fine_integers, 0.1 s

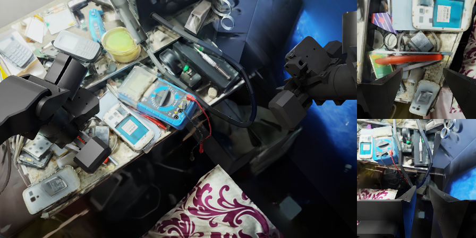R 421 -155 164, 30 47 -83, 83 -56 -1, 21. L 265 242 73, 9 -5 -99, -49 -87 0, 69. Camera 61 -9 785, 38 7 -92, 18 -98 0
42091,-15497,16410,-24419,-12892,-7339,2143,26514,24216,7272,30063,-7955,1558,6893

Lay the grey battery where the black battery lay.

42093,-15497,16410,-24421,-12888,-7369,2109,29428,22817,6941,28960,-10983,2111,7014
